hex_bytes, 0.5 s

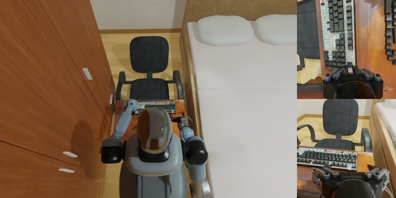R 215 1386 578, -14 60 79, 99 2 16, 104. L -157 1443 627, -6 96 26, -2 26 -97, 14. Camera 1526, -1 89 46, 100 1 0

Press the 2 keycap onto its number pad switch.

8008008008008008000008575BF9316C57DE7DCE70
